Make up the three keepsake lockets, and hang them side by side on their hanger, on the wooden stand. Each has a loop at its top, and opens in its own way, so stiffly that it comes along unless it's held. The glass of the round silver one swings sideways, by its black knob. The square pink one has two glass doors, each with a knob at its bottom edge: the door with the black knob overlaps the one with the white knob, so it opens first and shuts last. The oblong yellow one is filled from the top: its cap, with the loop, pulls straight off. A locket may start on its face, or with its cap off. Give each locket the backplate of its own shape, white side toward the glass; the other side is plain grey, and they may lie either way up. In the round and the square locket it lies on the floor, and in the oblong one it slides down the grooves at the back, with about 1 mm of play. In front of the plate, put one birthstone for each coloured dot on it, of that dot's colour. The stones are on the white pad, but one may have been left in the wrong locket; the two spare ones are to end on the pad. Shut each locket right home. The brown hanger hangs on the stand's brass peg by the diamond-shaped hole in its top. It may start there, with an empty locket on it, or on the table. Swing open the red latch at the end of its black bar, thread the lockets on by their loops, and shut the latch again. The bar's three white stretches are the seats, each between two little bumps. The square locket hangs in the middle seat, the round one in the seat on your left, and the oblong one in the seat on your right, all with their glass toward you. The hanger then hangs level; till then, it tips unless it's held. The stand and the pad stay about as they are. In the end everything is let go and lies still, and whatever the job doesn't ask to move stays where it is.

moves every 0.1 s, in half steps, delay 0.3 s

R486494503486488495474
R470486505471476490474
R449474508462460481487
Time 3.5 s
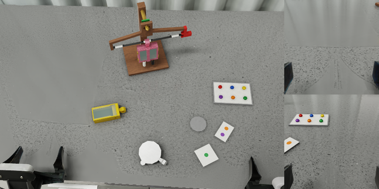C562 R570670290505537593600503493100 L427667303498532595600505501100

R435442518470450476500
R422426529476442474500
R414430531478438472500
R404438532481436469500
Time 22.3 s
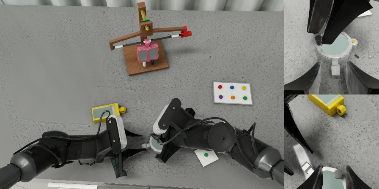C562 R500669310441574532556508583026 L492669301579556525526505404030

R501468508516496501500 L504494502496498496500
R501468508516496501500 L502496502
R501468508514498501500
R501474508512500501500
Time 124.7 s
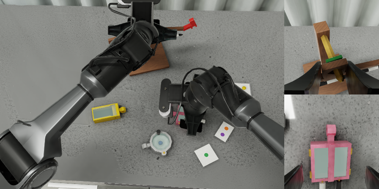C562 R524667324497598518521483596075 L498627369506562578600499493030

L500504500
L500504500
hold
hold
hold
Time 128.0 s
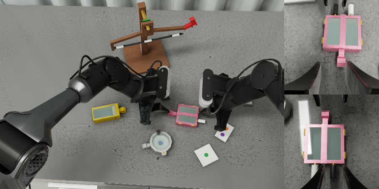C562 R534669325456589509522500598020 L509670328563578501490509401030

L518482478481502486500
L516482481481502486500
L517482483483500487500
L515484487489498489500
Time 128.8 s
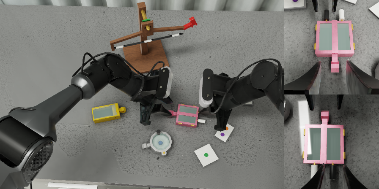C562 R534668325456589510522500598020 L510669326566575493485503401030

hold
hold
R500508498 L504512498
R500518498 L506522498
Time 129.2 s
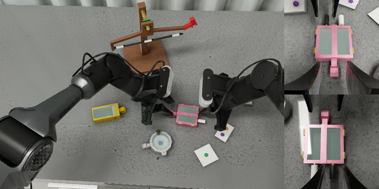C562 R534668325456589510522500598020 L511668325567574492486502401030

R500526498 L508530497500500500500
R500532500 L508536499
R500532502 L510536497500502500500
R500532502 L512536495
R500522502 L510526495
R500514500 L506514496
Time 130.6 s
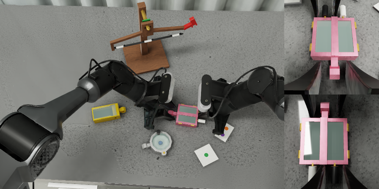C562 R534675325456589509522501598020 L512675325567573491485502401030

R498500500500500500481 L500502500500500500470
R500500500500500500481 L500500500500500500470
R500500500500500500492 L500500500500500500485
R500500498500500500492 L500500500500500500489
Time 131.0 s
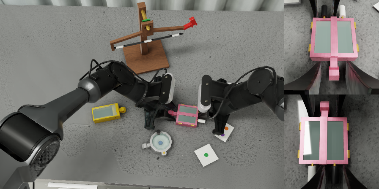C562 R534675325456589510522500598014 L513675325567573491485502401023

R500500498500500500493 L500500500500500500489
L500500500500500500489
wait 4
R500490500 L500508500
R500480500 L500518500
R500472504 L500520500
R501466510 L500520498
R502464518 L498520498
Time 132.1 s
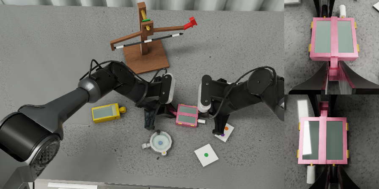C562 R534675325456589510522500598009 L513675324567573491485502401012

R502462526 L496520496
R503468532 L496520494
R503474538 L493520493
R504478542506502503493 L493520489496502504490
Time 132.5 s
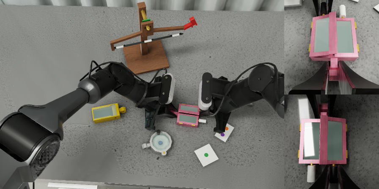C562 R535673326457590508522501598009 L513675325569572492486503401012

R506480546508502503493 L493520487497504506490
R506482550508504501493 L493520483497506506490
R509484555508506501493 L492520481497506506490
R511490553510508501493 L492520477498510504490
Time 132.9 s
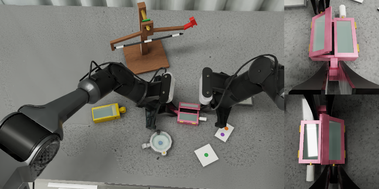C562 R535672328456590505519504598009 L514675326569572494488503401012

R513498553512510501493 L493520470498512504490
R512498547512510501493 L493520468497512506490
R512496545512512501493 L495520468499514506490
R514496545510514501493 L495520468499516506490
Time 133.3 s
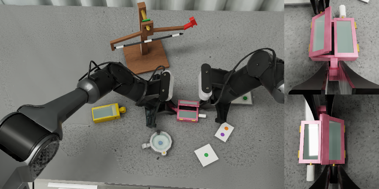C562 R535672330456590502516506599009 L513675327570572496492503400012

R514496543510516501493 L495520468499516506490
R514496543510516501493 L495520468499516506490
R514496543510516501493 L495520466499516506490
R514496543510516501493 L495520468499516506490
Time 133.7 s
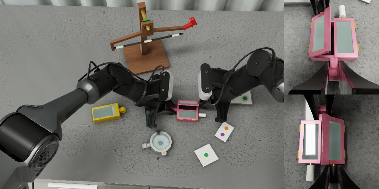C562 R535672331456590502514505599009 L513675327570572497493502400012

R514496543510516501493 L495520468499516506490
R514490547510516501493 L495520468499516506490
R514486551510516501493 L495520468499516506490
R517482553510516501493 L495520466499518506490
R517478555512516501493 L495520466499518506490
R517478553512516501493 L495520464499518506490
R516480551514518499493 L495520464499518506490
R516490547512518499493 L495520464499518506490
R515498539510516499493 L495520464499518506490
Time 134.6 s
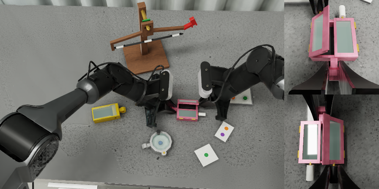C562 R535672332455589500513506599009 L513675328570572498494503400012

R515504535508516499493 L495520464497516506490
R513508531506514499493 L495520464497516506490
R512508525504514502493 L495520464495514506490
R512506521502514502493 L495520464495514506490
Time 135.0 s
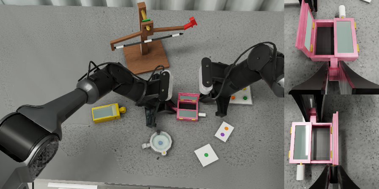C562 R535671335455589505515502599009 L513675328570572498492504400012

R509502517500512502493 L495522464495514506490
R509500515500512502493 L495522466495514506490
R509500515500512500493 L495520466493512507490
R509500515500512500493 L495520466493512507490
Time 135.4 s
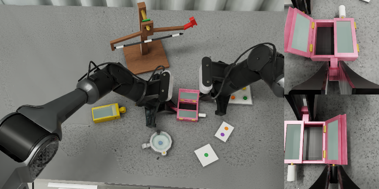C562 R535672337456589507516500599008 L513675328570571498491505400012

R509498515500510502493 L495522466493512507490
R507496513502510502493 L495522466493512507490
R507494513502508500493 L495520468493510507490
R507494511502508500493 L495520468493510507490
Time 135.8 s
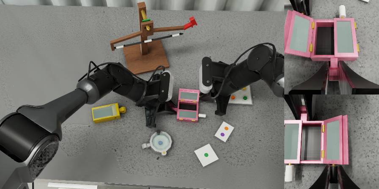C562 R536672337456589506517501599008 L513675327570571497491505401012

R500498502502504500493 L496520472493510507490
R497502492500498500493 L496520474493510507490
R497502492500498500518 L496518476493510507490
R497502492500498500518 L496518478493510507490
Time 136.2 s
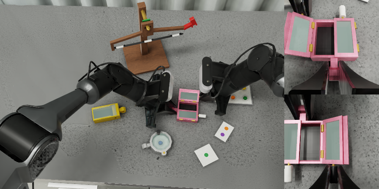C562 R536672337455589506517502598008 L513675327570571497491505401012

R497502492502496500513 L498518480494512504490
R493500487502488498500 L497518486496510504490
R493482485506486499500 L497518486496510504490
R493464487510486501500 L497518486496510504490
R491462469510488501500 L497518486496510504490
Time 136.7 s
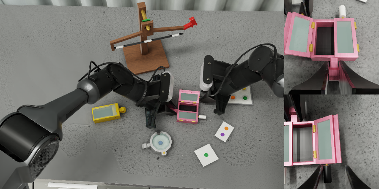C562 R536673338455589508524503597025 L513675327570572496490504401012

R488468451506490499500 L497516488498508504490
R484482429500490500500 L497516490499508506490
R481496413496490498500 L495518492499506506490
R481502421494490499500 L496516494498504504490
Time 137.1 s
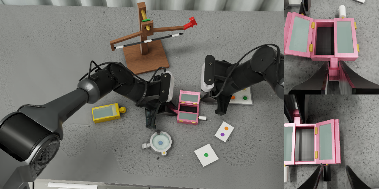C562 R536670337455589511522499598025 L514675326570572494489503401012

R482506433494492499500 L496516494
R486516457496492498500 L496516494
R489528471498492498500 L496516494
R490536481498492498500 L496516494
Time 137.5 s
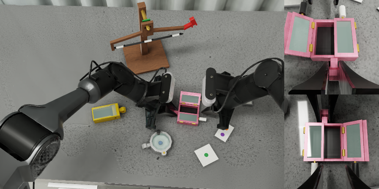C562 R535669325455589510521500598025 L514675326569572493487503401012

R489538485498490500500 L496516494
R489528485498490500500 L496516494
R489520485496490500500 L496516494
R493518485494490499500 L496516494
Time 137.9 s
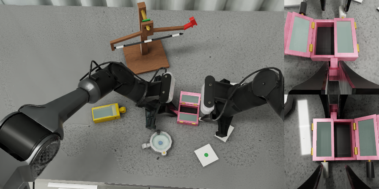C562 R535672323456589511523499597025 L514675326569572493487503401012

R493518487496490498500 L496516494
R493518487496490498500 L496516494
R493518485496490498500 L496516494
R495516486494492499500 L496516494
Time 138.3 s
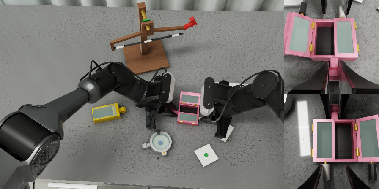C562 R534673323455589511522499598025 L514675326569572493487503401012

R495514490494494499500 L496516494
R498502494 L496516494
R500494496 L496516494
R500494498 L496516494
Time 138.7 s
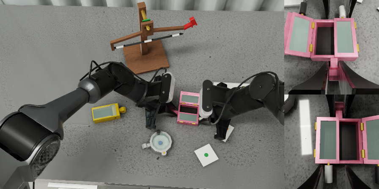C562 R534675322455589509520500598025 L514675326569572493487503401012

R500494498 L496516494
R500494498 L496516494
R500494498 L496516494
R500494500 L496516494
R500494500 L496516494
R500496500 L496516494
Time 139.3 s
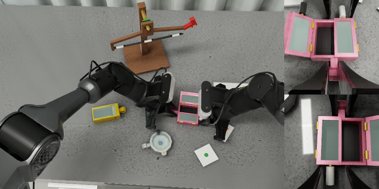C562 R534676321455589507519501598025 L514675326569572493487503401012

L496516494
L496516494
R499498492500504500475 L496516496
R501500484500508500475 L496516496
R501502486500508500489 L496516496498504504490
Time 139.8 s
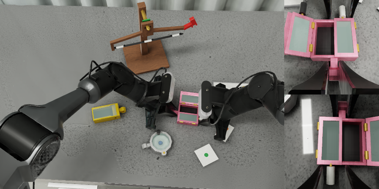C562 R534675321455589507518501598025 L514675326569572493487503401012

R502502496502506500492 L496516500
R500502500502504500492 L494514504
R500502502502502500492 L495514506
R500492500 L495516506
